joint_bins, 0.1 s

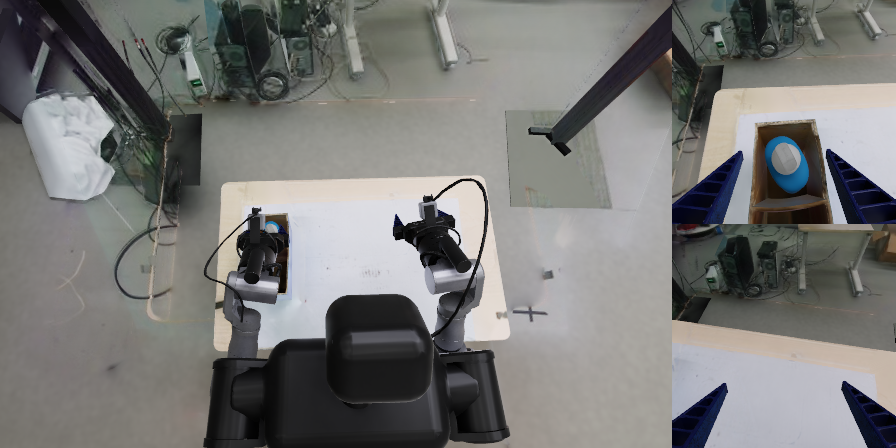R joints -12 -7 -6 -139 -15 87 -94, 443 -207 308, 81 16 -56, 19 -98 0, 103. L joints -4 12 -3 -135 3 80 78, 430 221 254, 78 -2 -63, -2 -100 1, 77. Camera 57 41 1389, 31 -2 -95, -4 -100 1

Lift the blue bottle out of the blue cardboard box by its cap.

128 128 128 128 128 128 128 255 128 128 126 129 125 128 125 152
